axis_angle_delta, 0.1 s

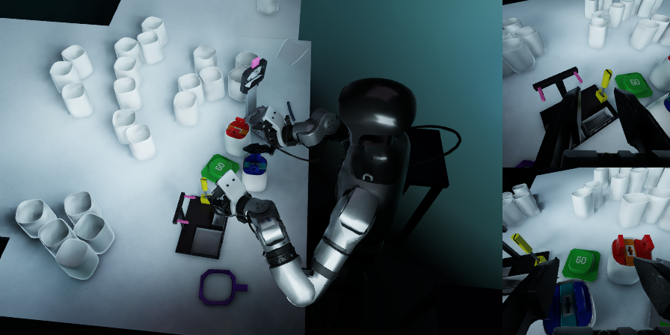R 317 -86 151, 90 11 -41, 8 -99 -9, 79. L 332 127 174, 85 -30 -43, -34 -94 0, 36. Camera 58 608 1090, 20 -53 -83, -94 -35 0

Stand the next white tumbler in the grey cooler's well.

right position: -2.1 3.6 -0.7; rotation: 0.07 0.12 0.99 6.8; gripper: 8.0
left position: 0.0 0.0 0.0; rotation: -0.06 0.99 -0.10 0.1; gripper: 3.6
